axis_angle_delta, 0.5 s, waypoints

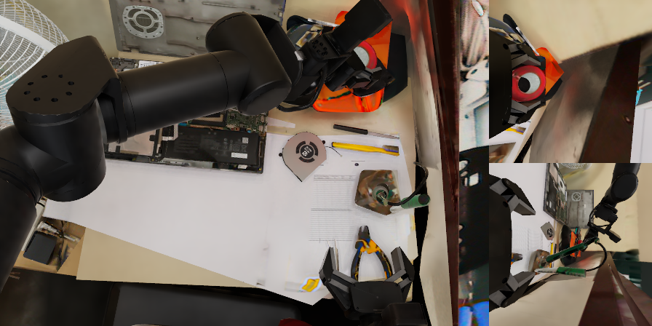R 250 -226 110, 95 15 -27, 16 -99 0, 107. L 575 -187 149, 55 -61 -57, -74 -67 0, 75. Camera 148 29 849, 27 -5 -96, 14 -99 9

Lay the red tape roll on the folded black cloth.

left position: 0.2 -0.1 -1.1; rotation: -0.52 -0.83 0.18 0.3; gripper: 6.0
